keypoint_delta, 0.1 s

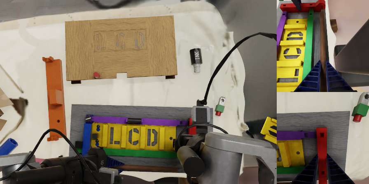R 177 723 -73, 6 99 13, 100 -6 -4, 21. L -30 728 -147, 75 66 -3, -4 0 -100, 14. Camera 749, 3 100 10, 100 -3 0

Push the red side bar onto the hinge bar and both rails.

R493500500522499500480501502 L500500500500500514499500486
